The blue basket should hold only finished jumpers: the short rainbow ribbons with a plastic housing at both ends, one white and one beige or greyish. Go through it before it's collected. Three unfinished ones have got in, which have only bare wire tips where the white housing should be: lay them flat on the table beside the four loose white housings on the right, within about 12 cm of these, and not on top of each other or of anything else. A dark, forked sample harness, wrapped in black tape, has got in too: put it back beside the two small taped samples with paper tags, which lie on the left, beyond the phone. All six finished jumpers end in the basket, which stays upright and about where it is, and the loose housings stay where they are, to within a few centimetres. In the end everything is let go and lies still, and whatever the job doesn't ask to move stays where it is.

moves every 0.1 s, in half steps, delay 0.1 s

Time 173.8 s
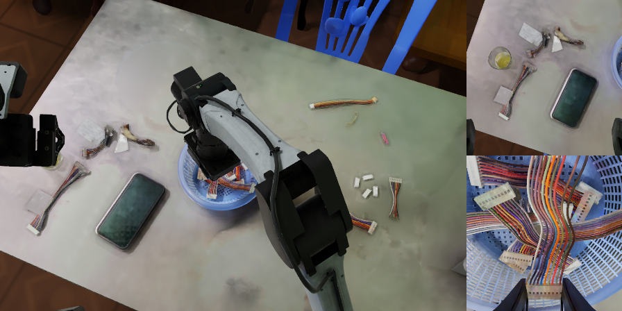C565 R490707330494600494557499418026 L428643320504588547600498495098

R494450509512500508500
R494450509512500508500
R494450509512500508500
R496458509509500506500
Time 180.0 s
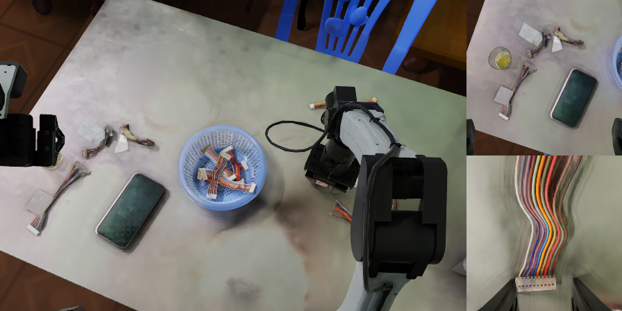C565 R550721329494600494591503458039 L428643320504588547600498495098

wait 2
R497462513508500500500
R495426526514500499500
R479394527514502499500
R462372524516506501500
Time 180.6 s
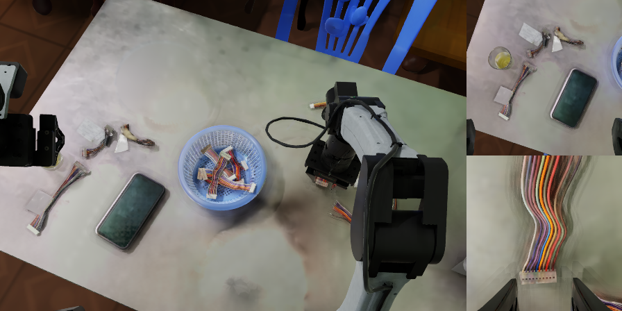C565 R550717330494600493591503458039 L428643320504588547600498495098

R439398529514510499500
R420436530510512500500
R415468525504514501500
R416482519500518500500
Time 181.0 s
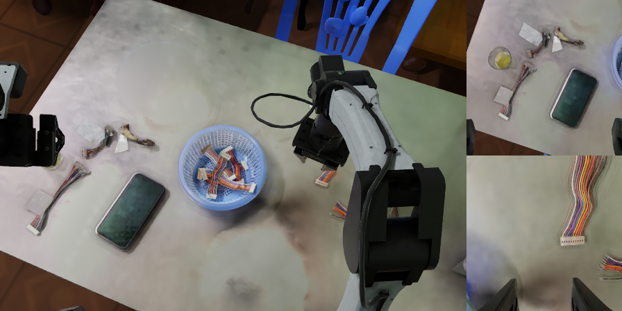C565 R540703335495600499591504458039 L428643320504588547600498495098

R416490519498518500500
R415488521500520500500
R436488515502516500500
R436486515502518500500
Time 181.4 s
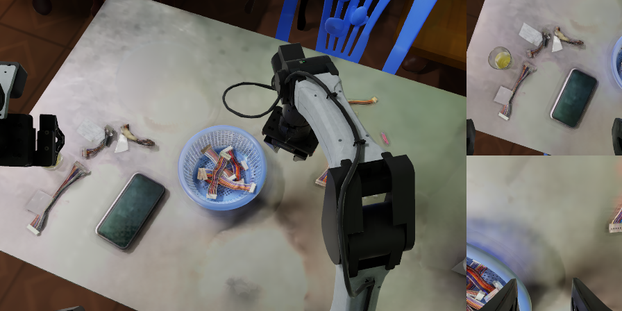C565 R527701339495600499589504454039 L428643320504588547600498495098

R432486516500518500500
R419484523500516500500
R437490513500514500500
R438490515502514500500
